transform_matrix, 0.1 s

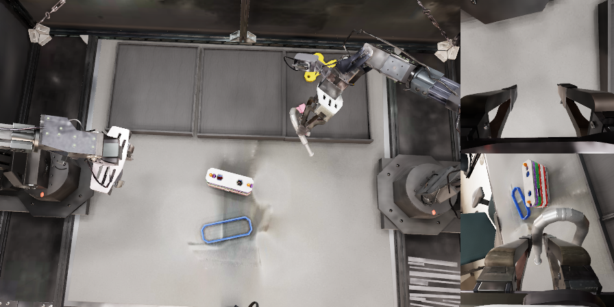R 111 -141 185, -52 52 -67, 67 -24 -70, 12. L 12 272 103, -1 -1 -100, 98 -21 0, 48. Camera -164 10 1061, 23 1 -97, 5 -100 0
right matrix: 0.528 0.668 -0.524 0.111 0.820 -0.240 0.520 -0.141 0.222 -0.704 -0.675 0.185; gripper: 0.012
left matrix: 0.210 0.978 -0.006 0.012 0.978 -0.210 -0.012 0.272 -0.013 -0.004 -1.000 0.103; gripper: 0.048

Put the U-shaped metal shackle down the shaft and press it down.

right matrix: 0.370 0.718 -0.590 0.098 0.873 -0.052 0.484 -0.125 0.317 -0.694 -0.647 0.185; gripper: 0.000
left matrix: 0.208 0.978 -0.006 0.012 0.978 -0.208 -0.013 0.273 -0.014 -0.003 -1.000 0.103; gripper: 0.049
